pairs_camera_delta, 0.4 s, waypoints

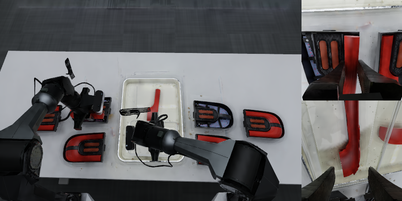R 30 134 794, 22 19 96, -1 -98 19, 54. L -229 57 826, 19 44 88, -7 90 -43, 20. Camera 856, -2 -43 -90

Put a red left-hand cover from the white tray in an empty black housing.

R: position x=-6 y=+9 z=+6 rotation rx=-0.6 ry=+0.6 rz=-4.7 grip=+1 | L: position x=+0 y=+0 z=+0 grip=-20
